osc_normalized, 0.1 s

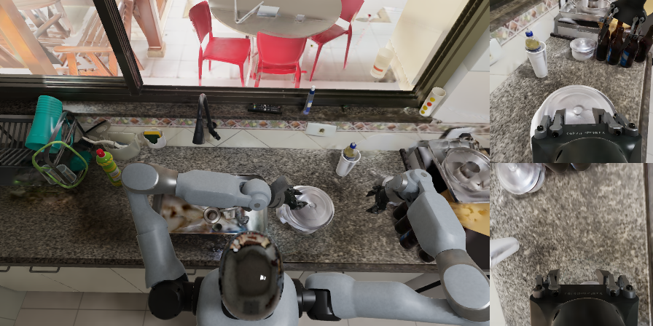R 380 -485 407, 24 10 -96, -96 17 -23, 60. L 377 -221 447, 31 -68 -67, -91 -42 0, 44. Camera -157 19 1479, 56 -1 -83, 1 -100 2

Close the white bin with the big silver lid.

done
